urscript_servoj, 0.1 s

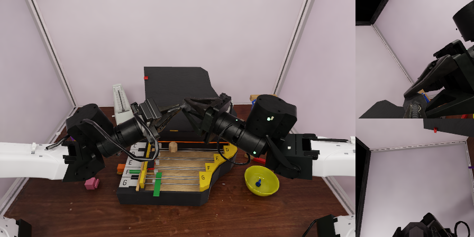R joints 64 71 51 28 12 94, 221 -37 366, 62 78 12, 0 15 -99, 31. L joints -61 83 50 51 9 35, 201 -7 371, 33 -89 31, -69 -45 -57, 6. Camera -163 -8 630, 78 -1 -62, -2 -100 -1
servoj([1.1113, 1.2466, 0.8928, 0.4807, 0.2061, 1.6449]) # right
rq_move(172) # right
servoj([-1.0691, 1.4417, 0.8756, 0.8898, 0.1489, 0.6053]) # left
rq_move(238) # left

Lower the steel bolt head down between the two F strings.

rq_move(126) # right
rq_move(255) # left
